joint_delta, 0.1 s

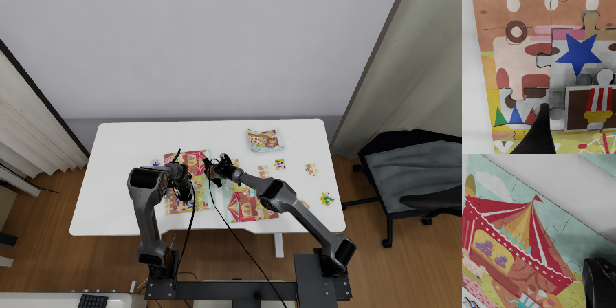R joints 50 156 -126 -3 34 108, 395 163 16, 31 36 -88, -75 -47 -46, 0. L joints -10 116 -51 4 28 -111, 300 254 28, 0 -1 -100, 99 14 -1, 63. Camera -142 33 1144, 50 2 -87, -1 -100 -2

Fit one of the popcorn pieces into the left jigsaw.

R501508509500486507500 L482499503515495484498
